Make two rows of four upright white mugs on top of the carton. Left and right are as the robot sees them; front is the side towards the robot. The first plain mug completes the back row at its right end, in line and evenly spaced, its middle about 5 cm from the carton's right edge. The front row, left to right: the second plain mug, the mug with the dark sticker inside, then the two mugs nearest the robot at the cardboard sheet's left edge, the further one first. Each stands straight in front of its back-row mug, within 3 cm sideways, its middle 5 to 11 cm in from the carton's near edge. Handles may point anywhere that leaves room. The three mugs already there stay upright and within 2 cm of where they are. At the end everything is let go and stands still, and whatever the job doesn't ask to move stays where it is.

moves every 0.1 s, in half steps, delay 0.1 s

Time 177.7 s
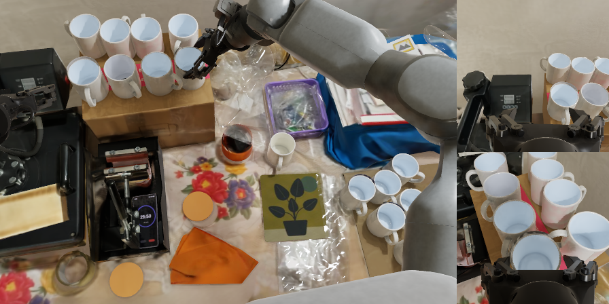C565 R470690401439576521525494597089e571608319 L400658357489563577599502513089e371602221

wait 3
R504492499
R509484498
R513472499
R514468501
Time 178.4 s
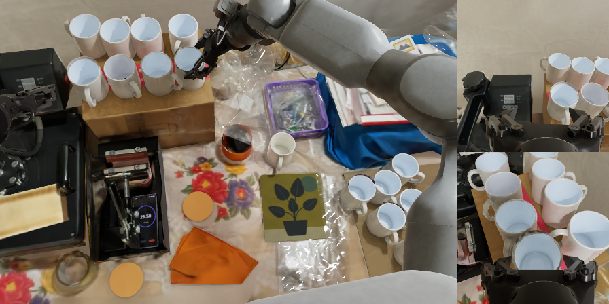C565 R471688400439577520525494597089e571607319 L400658357489563577599502513089e371602221

R514468501
R512476501
R512476501e504474491
R513474499e502470490
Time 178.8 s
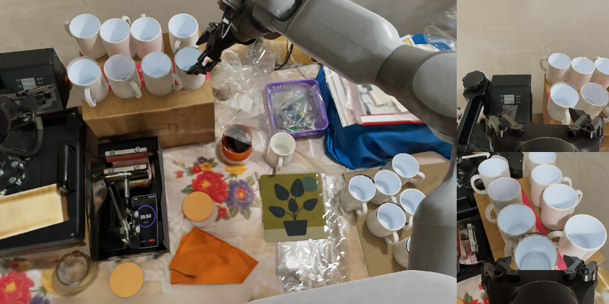C565 R473684400439576520525495597089e573604318 L400658357489563577599502513089e371602221

R512468501
R509470498
R515472499
R519472498
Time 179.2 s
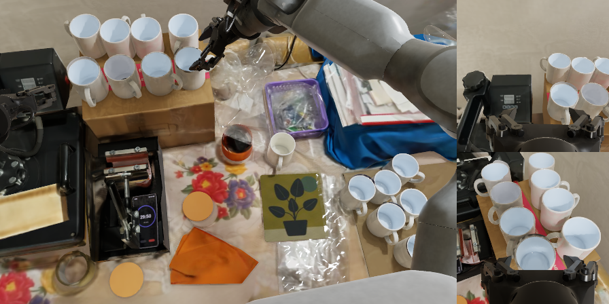C565 R475679400439577520525494597089e574600316 L400658357489563577599502513089e371602221

R521472498
R516478499e504476489
R516478499e503474488
R519476498
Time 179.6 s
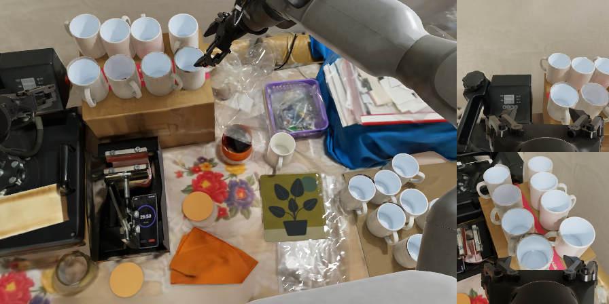C565 R479675399439577520525494597089e577597314 L400658357489563577599502513089e371602221

R515472495
R513482499
R506490501
R502496500
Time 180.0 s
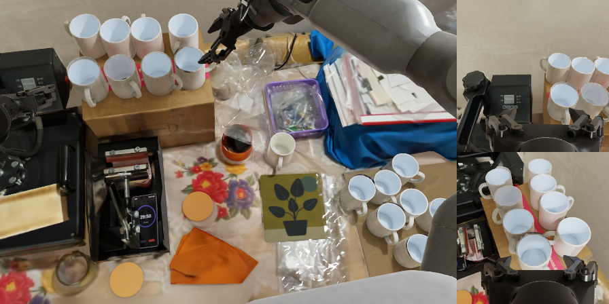C565 R481672398439576520525494597089e578594313 L400658357489563577599502513089e371602221

hold
hold
hold
hold
